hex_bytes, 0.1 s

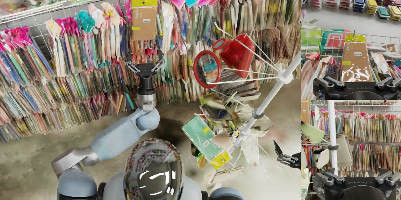R 475 1322 401, -30 26 92, 95 -2 32, 104. L -22 1267 734, -4 -67 74, 100 3 8, 103. Camera 2040, 0 93 37, 100 0 0

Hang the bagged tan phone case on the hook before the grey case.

8008008008008008000008507E875E800800800000
